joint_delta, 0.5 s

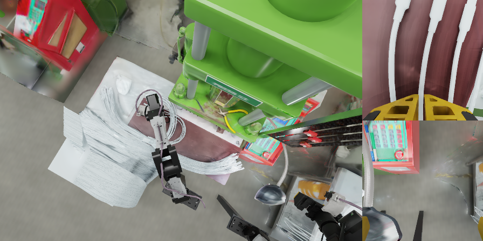R joints -13 77 97 -83 -6 -11, 275 -243 305, 46 1 -89, 0 -100 -2, 94. L joints 44 127 94 -42 -5 -63, 330 549 20, 12 26 -96, 94 29 19, 3. Camera 201 313 1107, 15 8 -99, 47 -88 0

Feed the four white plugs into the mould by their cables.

L506407441491484549497
